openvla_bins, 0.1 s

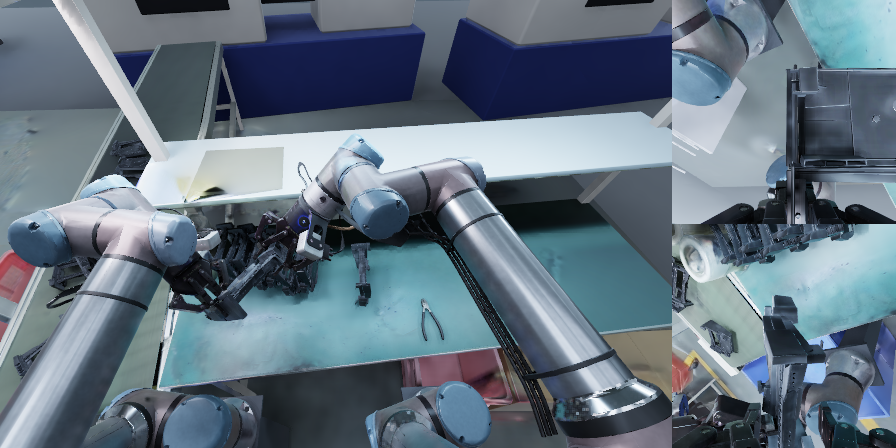R -146 84 581, -64 69 34, 75 66 8, 50. L -229 176 560, 60 76 23, 44 -56 71, 15. Camera 926, 0 -64 -77

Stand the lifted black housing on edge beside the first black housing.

123 134 131 128 128 128 147 128 128 128 128 128 128 0
